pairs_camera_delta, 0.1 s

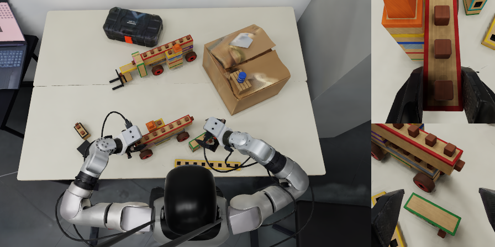R 61 25 927, -69 -19 70, 49 -84 24, 78. L -156 65 956, 65 -7 76, 44 85 -30, 31. Camera 1034, -1 -32 -95

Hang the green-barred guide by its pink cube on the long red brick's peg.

R: position x=+9 y=+0 z=+10 rotation rx=-0.1 ry=+1.5 rz=-11.5 grip=+1 | L: position x=+0 y=+0 z=+0 rotation rx=+0.1 ry=+0.0 rz=+0.1 grip=-31
